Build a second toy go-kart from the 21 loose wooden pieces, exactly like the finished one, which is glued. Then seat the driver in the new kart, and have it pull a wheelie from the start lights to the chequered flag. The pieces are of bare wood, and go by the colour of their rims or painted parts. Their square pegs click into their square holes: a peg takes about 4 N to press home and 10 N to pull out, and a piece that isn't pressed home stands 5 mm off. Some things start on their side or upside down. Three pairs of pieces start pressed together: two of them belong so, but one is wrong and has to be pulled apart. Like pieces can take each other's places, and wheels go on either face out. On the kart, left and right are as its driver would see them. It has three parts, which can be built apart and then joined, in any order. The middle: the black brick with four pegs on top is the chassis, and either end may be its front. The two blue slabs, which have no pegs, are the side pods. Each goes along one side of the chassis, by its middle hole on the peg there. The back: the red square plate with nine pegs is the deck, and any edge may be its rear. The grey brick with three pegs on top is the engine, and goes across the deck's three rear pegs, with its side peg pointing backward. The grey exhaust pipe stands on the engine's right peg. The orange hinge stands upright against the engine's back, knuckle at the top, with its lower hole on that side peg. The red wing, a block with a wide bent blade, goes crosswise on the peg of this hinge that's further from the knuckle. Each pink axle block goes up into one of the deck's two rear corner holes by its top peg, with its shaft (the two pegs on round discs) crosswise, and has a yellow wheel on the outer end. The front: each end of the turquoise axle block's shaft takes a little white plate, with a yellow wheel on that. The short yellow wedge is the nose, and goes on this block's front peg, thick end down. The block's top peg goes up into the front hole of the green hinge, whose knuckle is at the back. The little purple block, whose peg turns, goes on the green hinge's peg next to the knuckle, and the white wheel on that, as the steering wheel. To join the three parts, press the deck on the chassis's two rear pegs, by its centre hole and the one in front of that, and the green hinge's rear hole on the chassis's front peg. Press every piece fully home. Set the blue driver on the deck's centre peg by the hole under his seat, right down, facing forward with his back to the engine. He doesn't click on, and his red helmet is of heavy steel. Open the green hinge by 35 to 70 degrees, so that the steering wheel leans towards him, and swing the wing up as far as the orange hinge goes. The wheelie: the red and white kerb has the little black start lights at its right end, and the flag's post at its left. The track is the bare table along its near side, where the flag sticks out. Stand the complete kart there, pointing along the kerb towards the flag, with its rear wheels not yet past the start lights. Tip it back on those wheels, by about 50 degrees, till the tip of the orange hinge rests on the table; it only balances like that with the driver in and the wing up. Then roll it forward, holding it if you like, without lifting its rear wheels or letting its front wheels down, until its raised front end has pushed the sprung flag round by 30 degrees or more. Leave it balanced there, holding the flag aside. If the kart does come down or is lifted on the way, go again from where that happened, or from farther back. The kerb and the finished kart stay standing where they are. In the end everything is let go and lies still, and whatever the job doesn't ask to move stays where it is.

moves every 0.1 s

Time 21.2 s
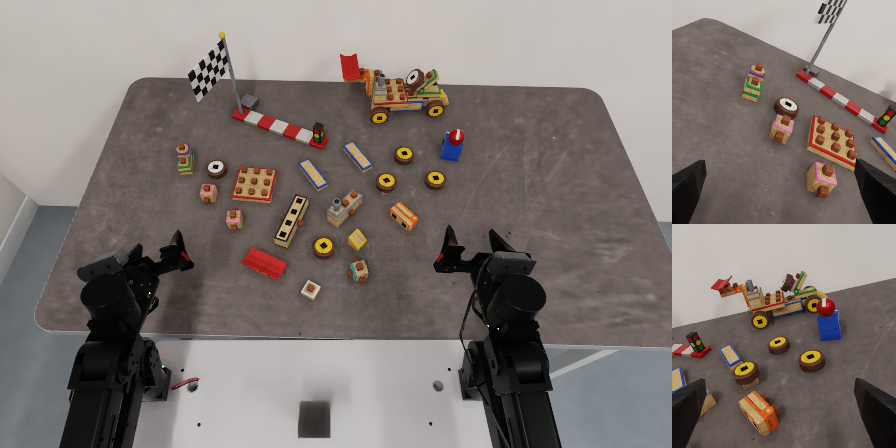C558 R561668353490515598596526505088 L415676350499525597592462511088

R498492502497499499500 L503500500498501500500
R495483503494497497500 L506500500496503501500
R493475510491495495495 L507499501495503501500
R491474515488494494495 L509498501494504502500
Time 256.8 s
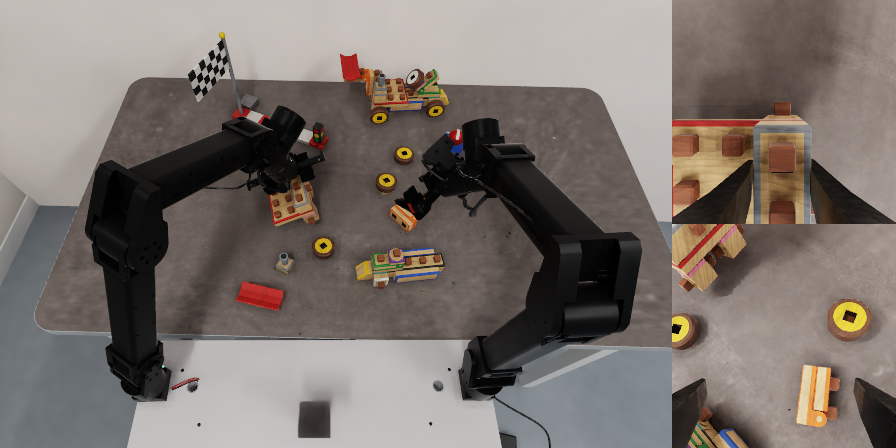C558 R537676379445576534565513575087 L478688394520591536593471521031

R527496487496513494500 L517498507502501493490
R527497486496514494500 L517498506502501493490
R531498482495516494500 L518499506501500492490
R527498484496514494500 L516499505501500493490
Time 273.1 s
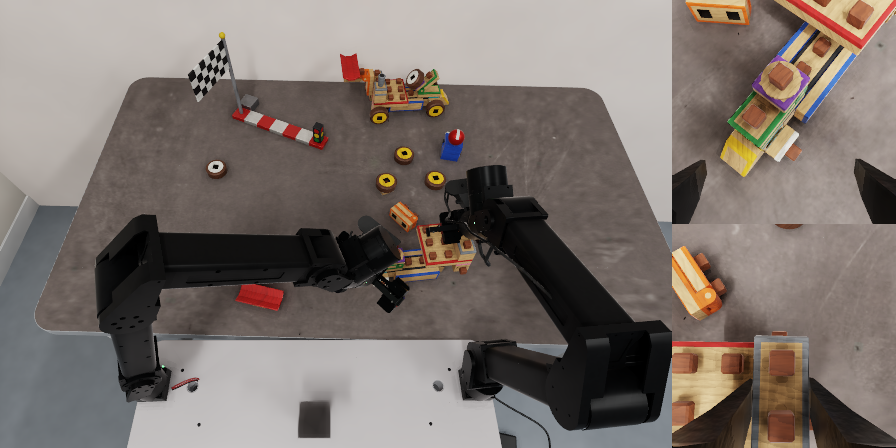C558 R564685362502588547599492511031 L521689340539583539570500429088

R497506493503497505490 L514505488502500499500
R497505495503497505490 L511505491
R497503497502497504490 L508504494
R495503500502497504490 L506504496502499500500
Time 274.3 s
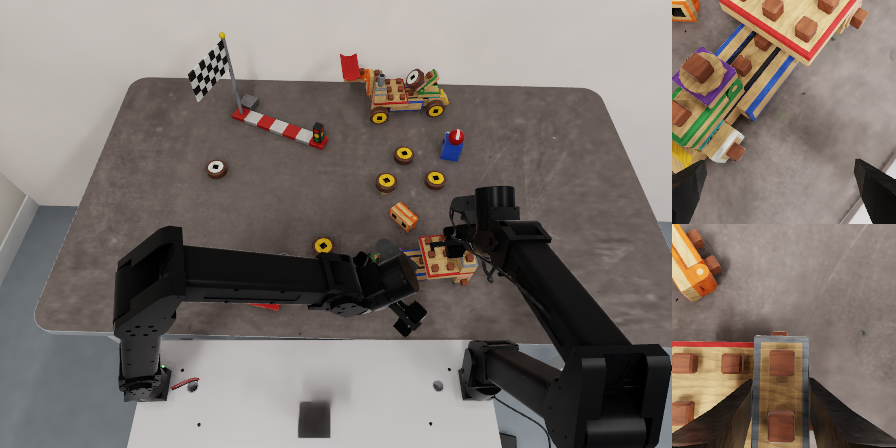C558 R565690358500587549599494511031 L528691331543582538568499426088

R494499503501497503490 L500500504
R494499503501497503490 L499501504
R494499503501498503490 L499501503
R495498503501498502490 L499501503
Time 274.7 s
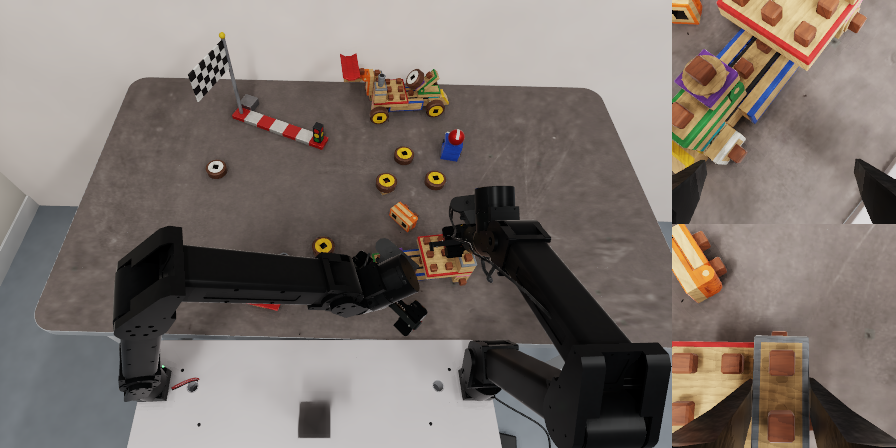C558 R564690359498587549599495513031 L528691331543582539568499427088

R497499502 L499501502
R498499501 L500501502
hold
hold
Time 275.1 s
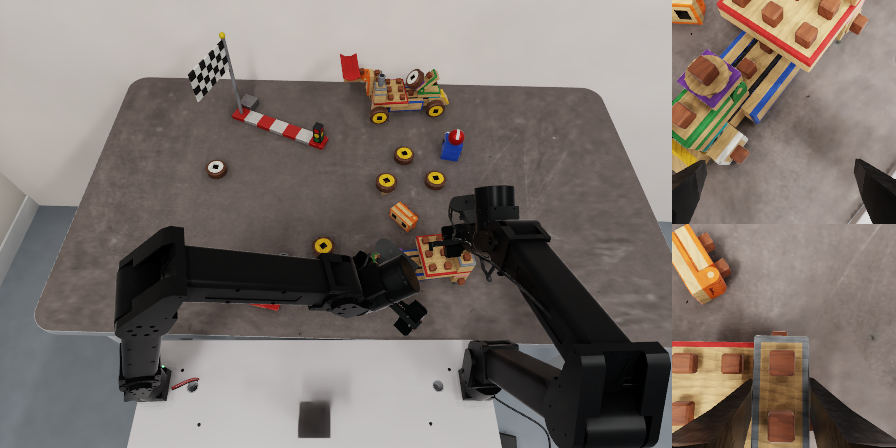C558 R564690359497587549599496513031 L528691332542581540569500427088

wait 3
R497501500
R494502500
R496502500
R500503500
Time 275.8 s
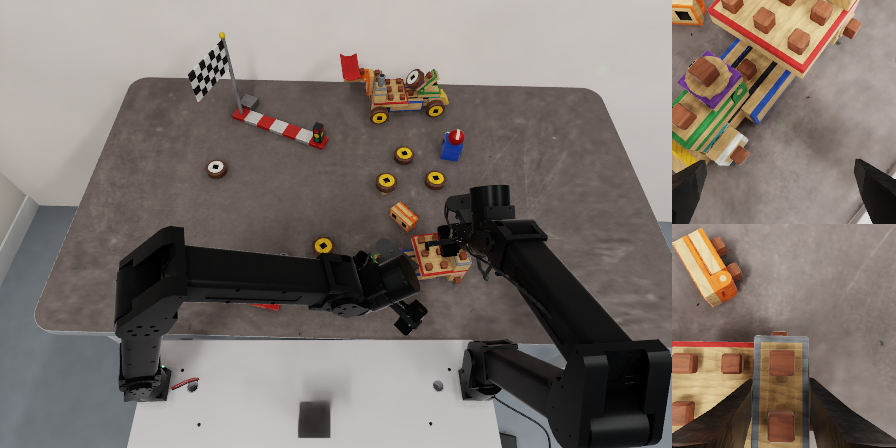C558 R562690359495587549599497515031 L528691332542581540569500427088

R502503499
R502503499
R502503499
R501502499
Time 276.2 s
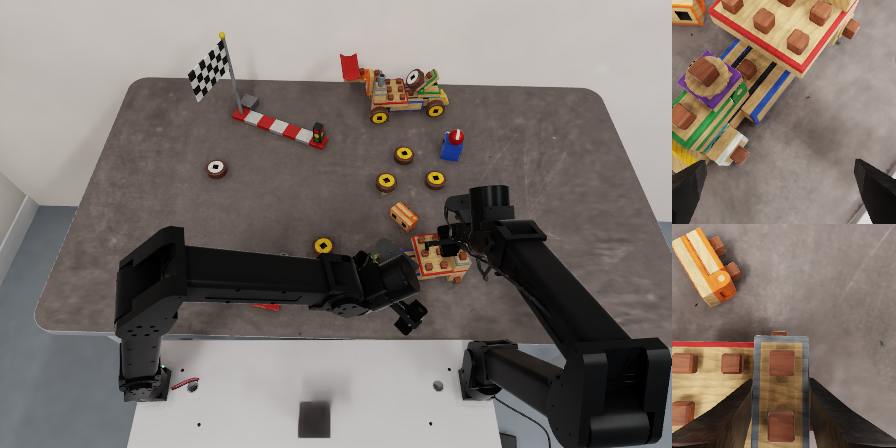C558 R562691359496587549599497515031 L528691332542581540569500427088

R501502499
R501501499
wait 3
R501502499
R501504499499501500490
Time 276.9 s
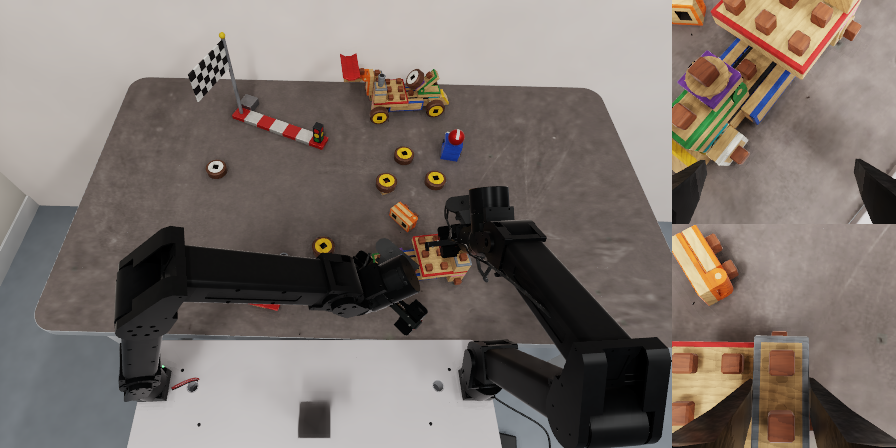C558 R562691359496587549599496514031 L528691332542581540569500427088

R501504500
R501503501499501500490
R500502502498500500490
R500502501
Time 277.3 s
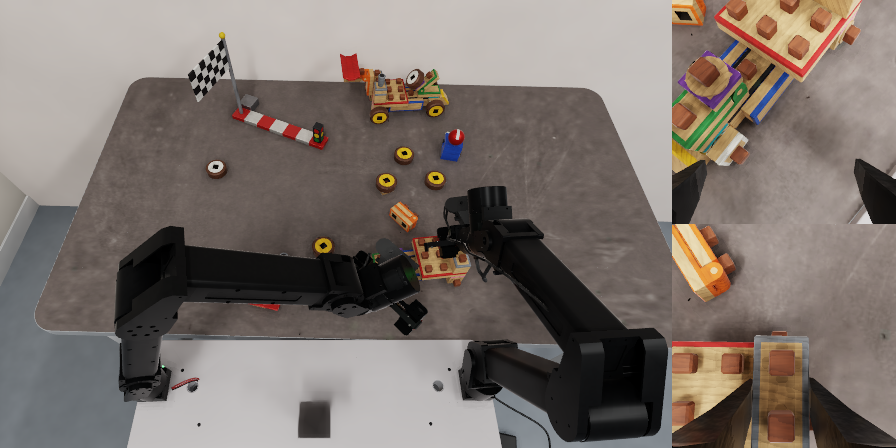C558 R562693359497588547599497513031 L528691332542581540569500427088

R500501501
R500501501499500500490
hold
hold
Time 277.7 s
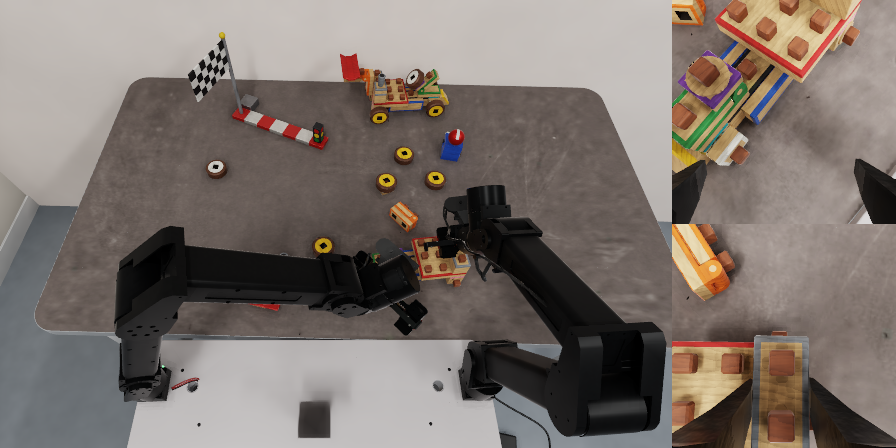C558 R562694359497589546599497513031 L528691332542581540569500427088

hold
hold
R501502497
R502505494502500499490
R504513487497500497490
